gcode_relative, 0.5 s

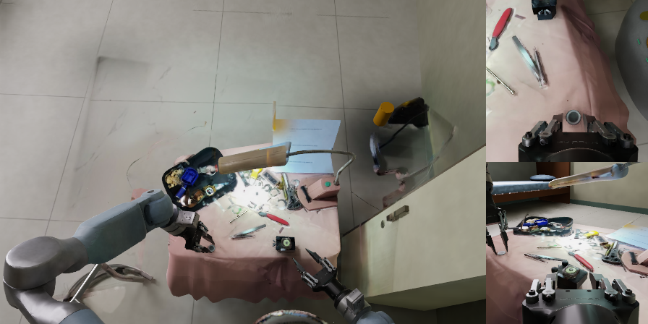R 378 -124 75, 74 58 -34, 61 -79 0, 50. L 414 159 12, -10 -46 -88, -98 20 0, 31. Camera 50 53 1289, 47 1 -88, 3 -100 1

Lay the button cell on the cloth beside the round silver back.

T1 G91 G1 X0.0 Y0.0 Z0.0 A0.0 B0.0 C0.0 S49.0
T2 G91 G1 X-0.7 Y-6.1 Z48.9 A-0.1 B-0.1 C-0.2 S15.8
